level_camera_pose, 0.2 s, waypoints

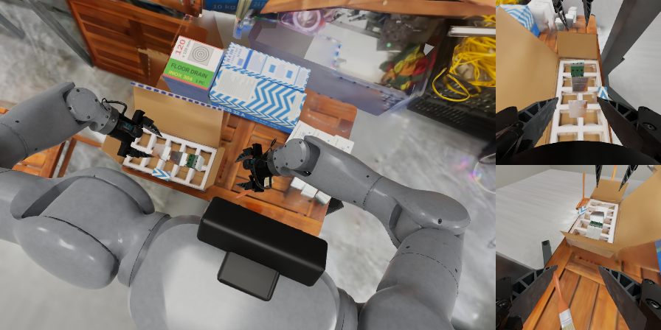R -24 918 169, -69 72 -2, -4 0 100, 68. L -280 895 249, 55 82 -17, -30 0 -95, 66. Camera 1021, 1 98 21, 100 -1 0
R494730292431572498496500600068 L430724312555582483470500405066

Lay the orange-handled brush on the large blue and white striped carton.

R508740287452586483463498593068 L430724312554582483470500405067
